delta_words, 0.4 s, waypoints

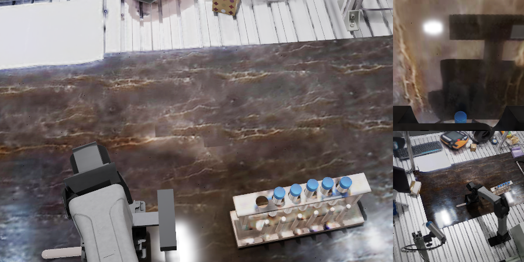R -176 779 225, -3 100 2, 9 2 -100, 42. Camera 805, 0 86 50, 100 0 0

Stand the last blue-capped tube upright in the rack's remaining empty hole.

R right 1 down 9 near 3 tipnear 1 close 1
